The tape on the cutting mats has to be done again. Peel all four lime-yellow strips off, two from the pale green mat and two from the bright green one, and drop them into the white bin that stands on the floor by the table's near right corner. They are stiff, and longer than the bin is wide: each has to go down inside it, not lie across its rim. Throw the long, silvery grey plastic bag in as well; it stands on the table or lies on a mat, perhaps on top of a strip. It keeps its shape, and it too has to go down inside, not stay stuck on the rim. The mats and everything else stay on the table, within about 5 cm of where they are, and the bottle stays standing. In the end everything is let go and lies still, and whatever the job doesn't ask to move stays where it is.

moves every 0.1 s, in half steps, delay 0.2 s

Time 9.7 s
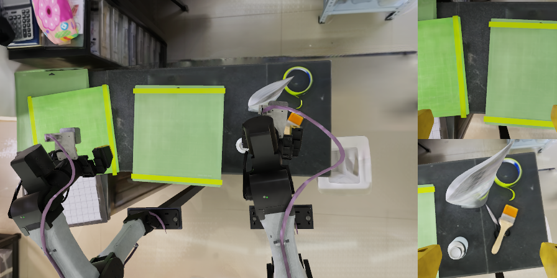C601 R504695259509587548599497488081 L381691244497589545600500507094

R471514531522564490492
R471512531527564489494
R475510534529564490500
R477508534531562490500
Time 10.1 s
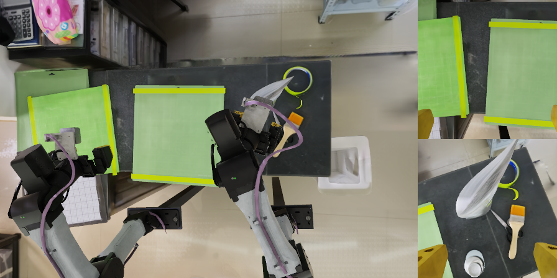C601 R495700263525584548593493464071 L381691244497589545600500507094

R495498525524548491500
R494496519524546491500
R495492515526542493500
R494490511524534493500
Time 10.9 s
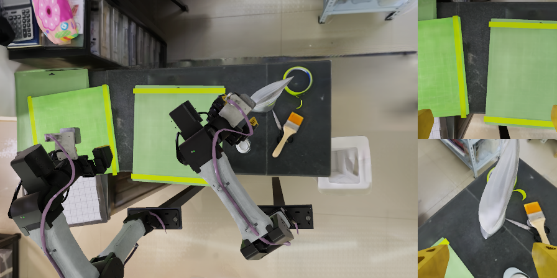C601 R485706270545575548573500432070 L381691244497589545600500507094

R526508512504506491500
R524508511504504493500
R522508511504504493500
R521502508504502493500
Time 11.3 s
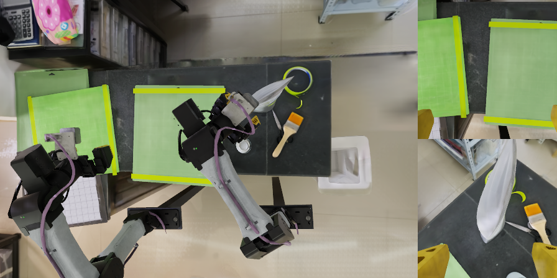C601 R487708271547574548571500430070 L381691244497589545600500507094

R519496506504502493500
R516492503502500492500
R516490501502502492500
R516490499502502492500
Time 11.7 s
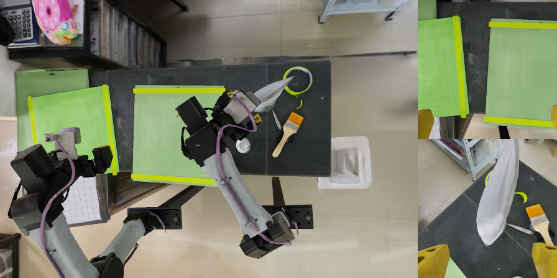C601 R488710272547574548570501429070 L381691244497589545600500507094

R516490499502502492500
R515490499502502492500
R511492498499500494500
R507494497
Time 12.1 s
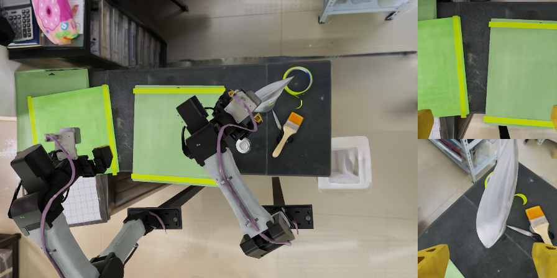C601 R489709273548573548570501429070 L381691244497589545600500507094

R505496497
R502496498
hold
hold
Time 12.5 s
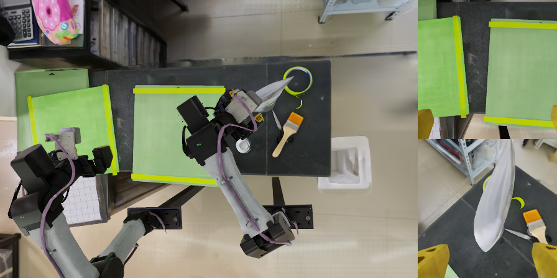C601 R490709273550572548570499429070 L381691244497589545600500507094

hold
R498496500
R498496500
R498496500
R498496502
R498496502
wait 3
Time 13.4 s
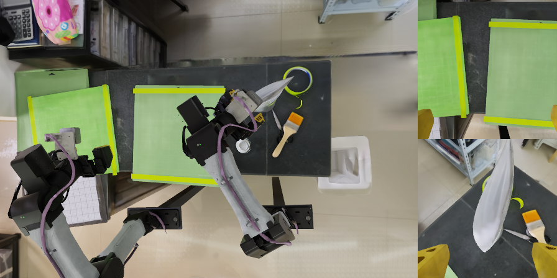C601 R490709273550572548570499429070 L381691244497589545600500507094

hold
R507508504
R514518509502500500500
R527534518502498498500
R534550523
R528552530
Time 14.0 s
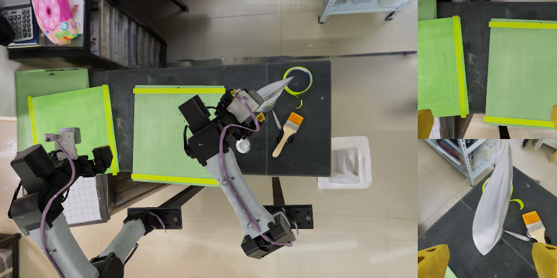C601 R491709273550572548570499428070 L381691244497589545600500507094

R521546535
R513542533504494503500
R512542531502494502500
R507540524501494504500
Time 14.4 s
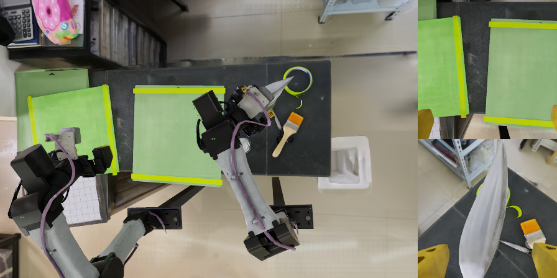C601 R498715277552571548569498428070 L381691244497589545600500507094

R504532521501494504500
R497526514499496504495
R494520509499496504495
R493518505499496504495
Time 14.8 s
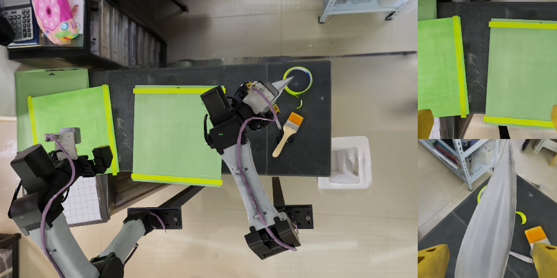C601 R500718280552570549570499428069 L381691244497589545600500507094

R493520505497496504495
R493520503497498504495
R494520501497498504495
R496520499498498502495
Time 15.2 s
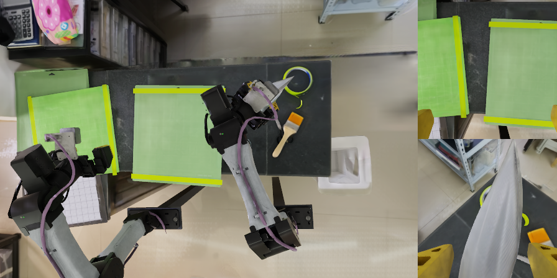C601 R500718281551570550570500429062 L381691244497589545600500507094

R498516500498498502495
R498508502498498502495
R498500502500500500495
R500500502500500500495
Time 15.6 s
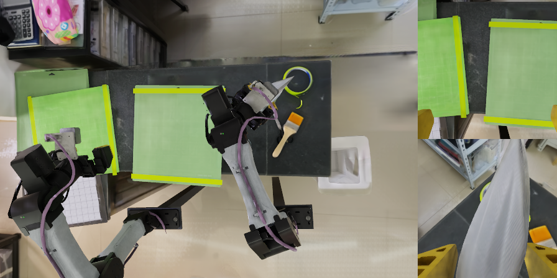C601 R500721280550571550571500430055 L381691244497589545600500507094

R500500502500500500495
R500500502500500500495
R500500500500500500495
R500500500500500500495
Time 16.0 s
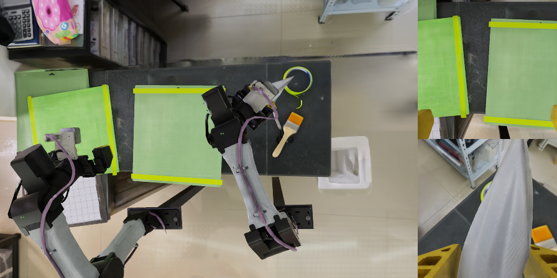C601 R499721280549571550571500430048 L381691244497589545600500507094

R500500500500500500495
R500500500500500500495
R500500500500500500495
R500500500500500500495
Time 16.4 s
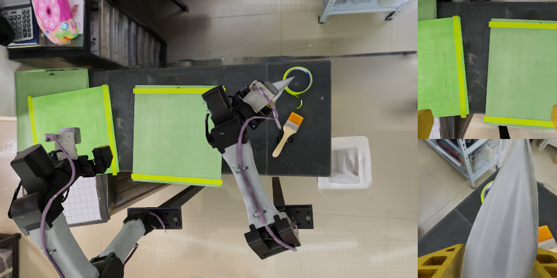C601 R499721281549571550571500430041 L381691244497589545600500507094

R500500500500500500495
R500500500500500500495
R500500500500500500495
R500500500500500500495
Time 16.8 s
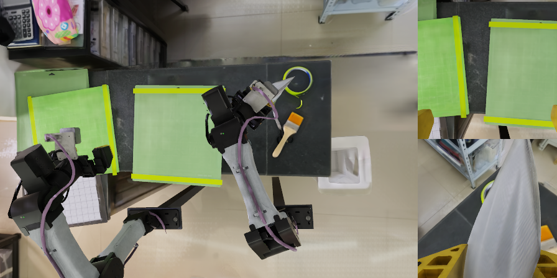C601 R499721281549571550571500430035 L381691244497589545600500507094

R500500500500500500495
R500498500500500498495
R500498500500500498495
R500500500500500500495
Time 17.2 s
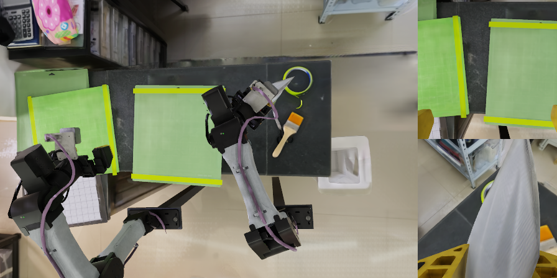C601 R499721281549571550571500430031 L381691244497589545600500507094

R502500500500500500508
R500486500
R500472500
R500436500
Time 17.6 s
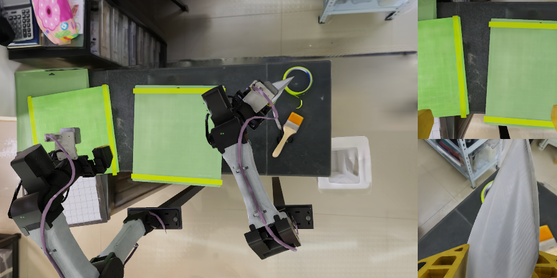C601 R499721281549571550571500430031 L381691244497589545600500507094

R500406502
R502406500
R506426493495500497500
R507470487489500494500
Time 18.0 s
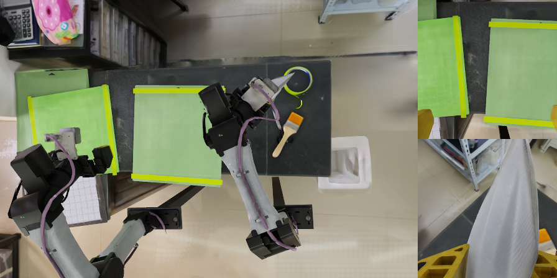C601 R499710282548570553571504430031 L381691244497589545600500507094

R507498487487502493500
R506510491489502494500
R503506496493502496500
hold
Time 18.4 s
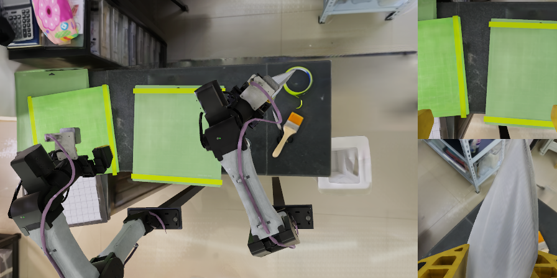C601 R499703281549571551571502430031 L381691244497589545600500507094

R502494500
hold
hold
hold
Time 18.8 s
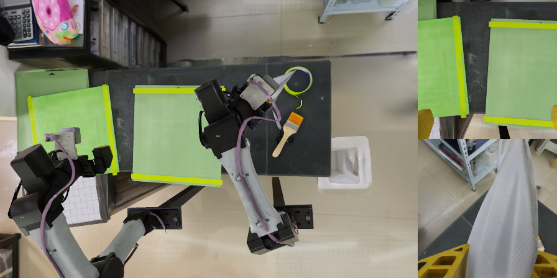C601 R499703281549571550571499430031 L381691244497589545600500507094

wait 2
R516496491497496493500
R530492482492492488500
R554488466484484480500
R571480452477478475500
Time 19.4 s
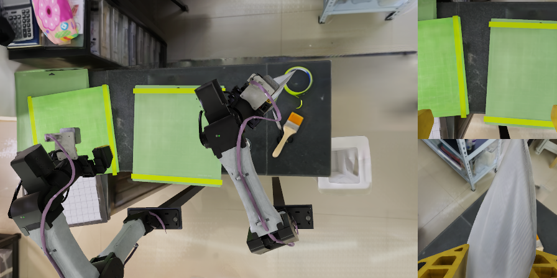C601 R500704281550572549571498430031 L381691244497589545600500507094

R565474454480480477500
R565476452478478477500
R566488448474476476500
R566496446472476476500
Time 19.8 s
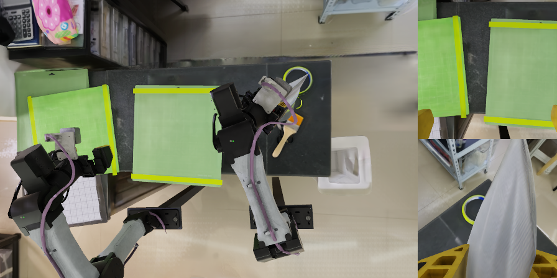C601 R509702276553571546575486435031 L381691244497589545600500507094

R570498447472476478500
R568498447473474480500
R566502450473476482500
R563510452472476486500
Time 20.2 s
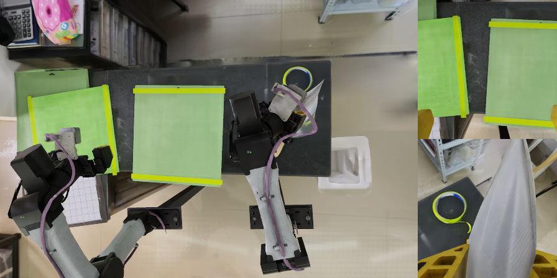C601 R521701268557571540577469444031 L381691244497589545600500507094

R560516455474474488500
R556522458475474491500
R555528460477474495500
R552530464478474497500
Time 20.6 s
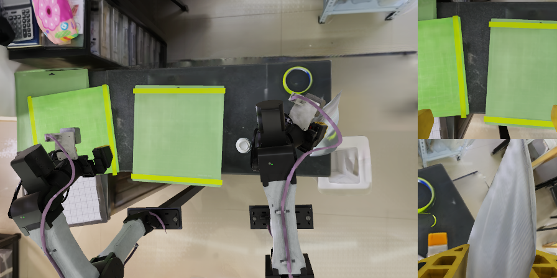C601 R534703260561572533577456454031 L381691244497589545600500507094

R552534468480476500500
R549540471483476503500
R548546475487474505500
R548550475489474506500
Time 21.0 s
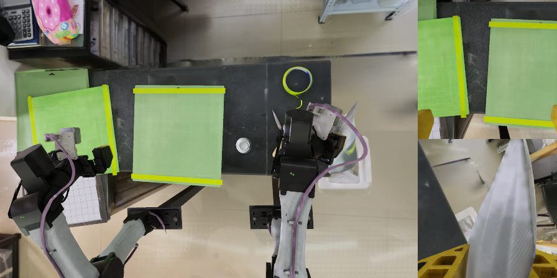C601 R545708252561575527578449465031 L381691244497589545600500507094

R527534489493476505500
R523536497497476505500
R527542497500476508500
R539558488500478512500
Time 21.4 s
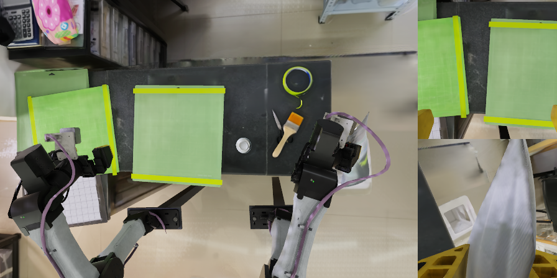C601 R554715246558579522581448473031 L381691244497589545600500507094

R532544492500480510500
R524546501506476511500
R524552503508474512500
R529570496507476516500
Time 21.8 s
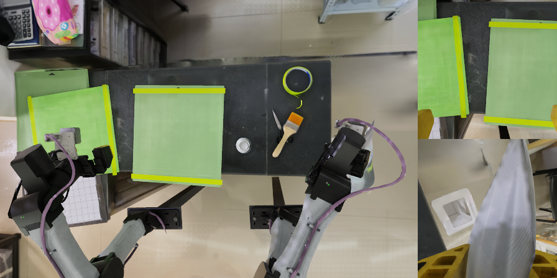C601 R561723241553583520585451478031 L381691244497589545600500507094

R522554501508478512500
R519554508511476515500 L496510501498500500500
R519562508515476515500 L491518504494500499500
R522578501516476520500 L489528506492498500500
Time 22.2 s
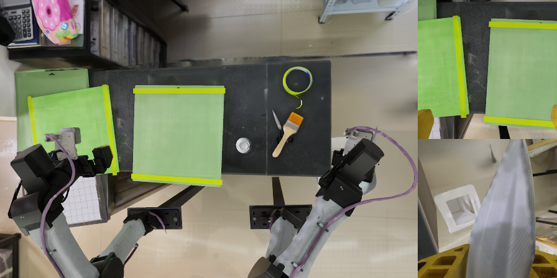C601 R567732237546586521589458481031 L381691244497589545600500507094

R516564503515480515500 L488526508492498500500
R511562508519478516500 L482536508490498500490
R511560508525478516500 L478540510490498500490
R512574500528478520500 L474548509488498500494
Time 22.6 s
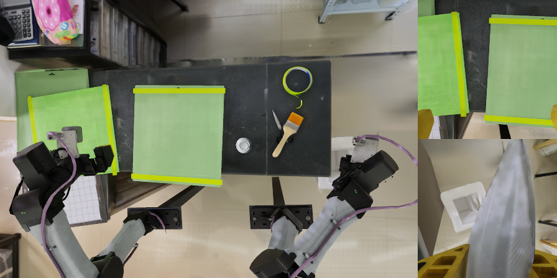C601 R572743233538590523592466482031 L380693244497590543600500506094

R506560501523480517500 L480540510492498500500
R501558506530478514500 L477544512490498500488
R501558506536480514500 L473548513490498500488
R500572498539482518500 L467558513486496499494
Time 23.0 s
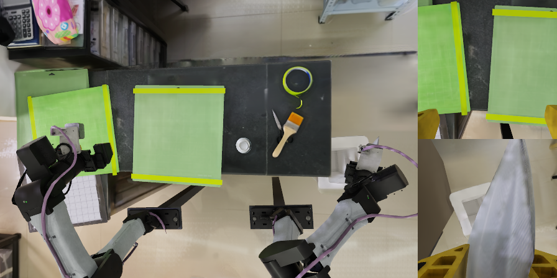C601 R575755228527592530596478483031 L378700245497592538600500507082

R497554504534484513500 L473548511490498500500
R496548509539482510500 L473550511490498500489
R496548509543484507500 L471552510490498500489
R497562504547486510500 L467560511488498498494
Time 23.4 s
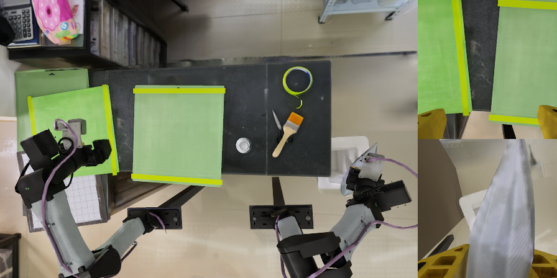C601 R577766224518590539598489481031 L374707246497595532600500509071

R495570497543488509500 L465570513488498498488
R497566504544486503500 L465572513488498498489
R500552510541486498500 L467566511490500500494
R502554511538486496500 L467564513492500500489
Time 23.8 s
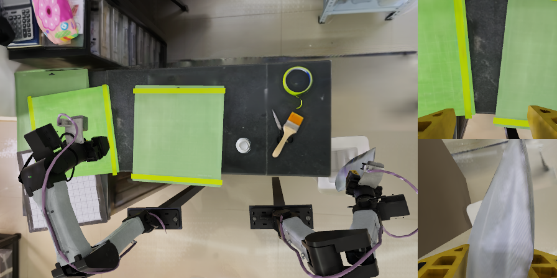C601 R579779219511585551598500479031 L370716248498596527599499510055

R503556513534488493500 L465566511492500500489
R509554514530488492500 L467566511492498500494
R514554513526490491500 L467568510490498500489
R516554513523490488500 L469568510492500500490
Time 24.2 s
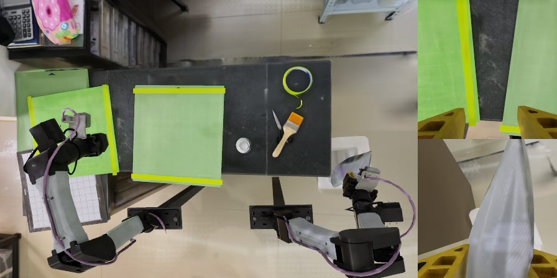C601 R579792217508580559598506479031 L366725249499597523599499511041

R512560513520490490500 L470568508492500500495
R501540515520490492500 L477552503494500499500
R497540514520490494500 L476550505494500499500
R500546512520492494500 L476552507
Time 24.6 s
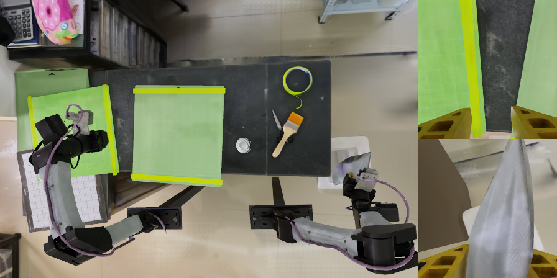C601 R582805215509578562598505480031 L362734251499598519599499511031

R500564510517492495500 L474562507494498501500
R489550512517492497500 L479556502494498499500
R487548512517494497500 L481552502494498499500
R491546512519494496500 L482548500
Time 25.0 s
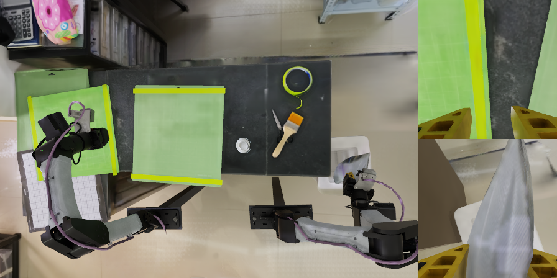C601 R585816214510577563598504481031 L359741253499598518599499512031

R496550511519496496500 L484548501
R488544510518494500500 L486548497494500499500
R483522515518494500500 L489538496
R482514519518494500500 L491534494
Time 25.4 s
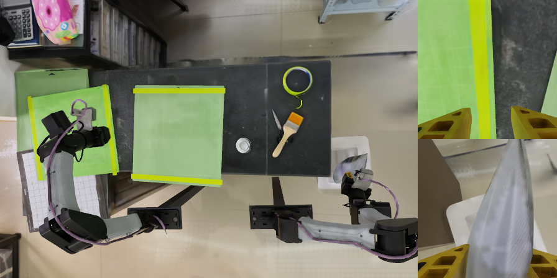C601 R586827213511577563598502480031 L356747254498598518599500512031

R479510520518494500500 L493534492
R476512519518494502500 L496534491
R474510519518494502500 L496534489494498499500
R474506519518494504500 L496532489494498499500
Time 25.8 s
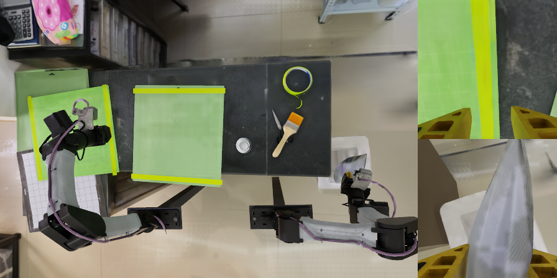C601 R588833212512576564598501480031 L355750255498598518599500512031

R476504517518494502500 L496530489494498499500
R476504517518494504500 L498528489495498497500
R474504517518494504500 L498530489493500496500
R472500519516492503500 L499526487493500496500
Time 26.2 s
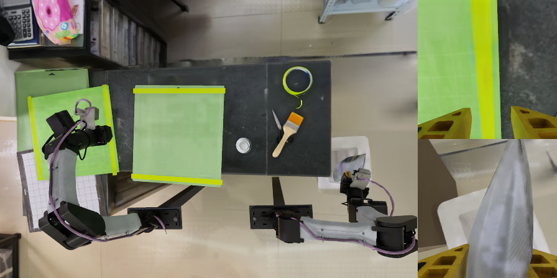C601 R588836212513576564598501479031 L355752255497598518599501512031

R469494520516492503500 L499524487495498497500
R469488520516492503500 L499518487495498497500
R469488520516494503500 L500516488495498497500
R469488520516494503500 L500514488495498497500
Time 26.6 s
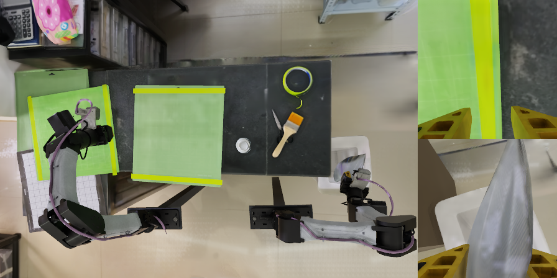C601 R588838212513575564598501480031 L355754255497598518599501511031

R469488520518494504500 L500514488495498497500
R470490518515494505500 L500514488495498497500
R478492516511494504500 L502512490
R488492510508496502500 L501508494
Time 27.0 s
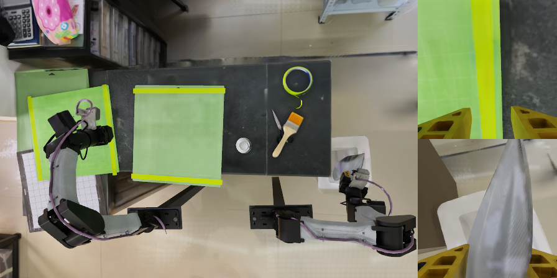C601 R587837213512574566598502481031 L355755255498598517599500512031

R495494505 L501502496
R498496502
hold
hold
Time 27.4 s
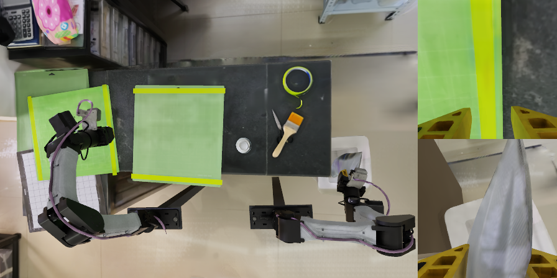C601 R585836214510571570598503483031 L355756254498599516599500512031

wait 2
R509504496
R513508495500502502500
R527524489
R534538485502504502500
R522558484503504505500
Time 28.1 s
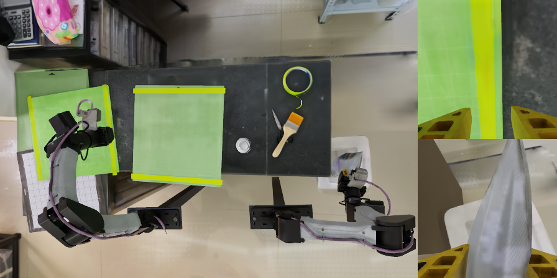C601 R586837214510570570599503483031 L355756253499599515599500512031

R502564488503504507500
R491554496503500507500
R486546499501500506500
R494536501
